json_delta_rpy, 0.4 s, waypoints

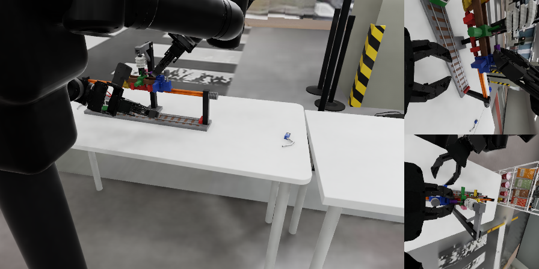R 597 -73 211, 19 68 -71, 98 -7 20, 14. L 518 -85 76, 75 -43 -50, -49 -87 0, 44. Camera -420 -484 559, 84 19 -50, 22 -98 1

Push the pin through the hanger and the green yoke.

{"right": {"position": {"x": 0.2, "y": 7.3, "z": -1.2}, "rotation": {"roll": -0.1, "pitch": 0.1, "yaw": 0.0}, "grip": 0.00}, "left": {"position": {"x": -0.1, "y": -0.1, "z": 0.2}}}
